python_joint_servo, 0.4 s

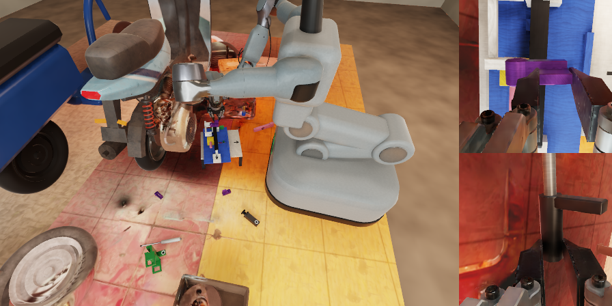R joints 22 32 -117 101 13 -20 20, 478 -287 196, 67 20 -71, 68 20 70, 15. L joints -29 -69 92 -105 -107 42 -22, 373 -40 264, 9 -22 -97, -92 -39 1, 22. Camera 63 880 1126, 16 -63 -76, -97 -25 0
right.servo_j([0.384, 0.557, -2.036, 1.762, 0.230, -0.349, 0.351])
right.gripper.move(0.015)
left.servo_j([-0.506, -1.213, 1.612, -1.828, -1.876, 0.735, -0.380])
left.gripper.move(0.022)

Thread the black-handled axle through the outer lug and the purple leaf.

right.servo_j([0.256, 0.648, -1.986, 1.708, 0.222, -0.384, 0.500])
right.gripper.move(0.000)
left.servo_j([-0.519, -1.400, 1.684, -1.637, -1.857, 0.677, -0.258])
left.gripper.move(0.000)
